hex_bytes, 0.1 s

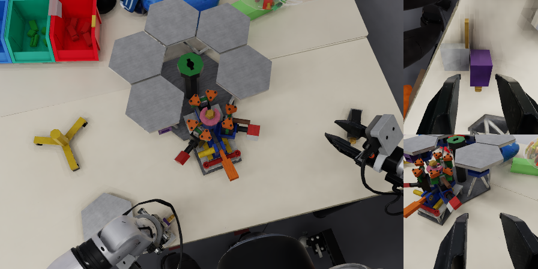R 250 723 243, -72 35 60, 65 6 75, 30. L -88 894 81, 18 97 18, -70 0 72, 34. Camera 929, 0 95 31, 100 0 0

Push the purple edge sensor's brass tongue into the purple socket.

800800800800800800A3F8037FB823800800800A43
